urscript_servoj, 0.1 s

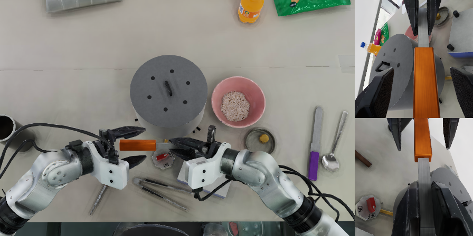R joints -41 -59 28 -30 25 6 37, 257 5 192, 24 92 -30, 73 3 68, 12. L joints -12 82 5 -39 -31 8 -39, 247 73 200, 45 -78 -44, -73 -4 -68, 56. Camera 93 -16 923, 29 3 -96, 10 -99 0
servoj([-0.7198, -1.0304, 0.4945, -0.5230, 0.4345, 0.1090, 0.6429]) # right
rq_move(217) # right
servoj([-0.2062, 1.4273, 0.0947, -0.6757, -0.5379, 0.1470, -0.6886]) # left
rq_move(79) # left

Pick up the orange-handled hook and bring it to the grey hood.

servoj([-0.6947, -1.0297, 0.4933, -0.5295, 0.3899, 0.0696, 0.6197]) # right
rq_move(255) # right
servoj([-0.2073, 1.4333, 0.1078, -0.6625, -0.5760, 0.1605, -0.7162]) # left
rq_move(78) # left
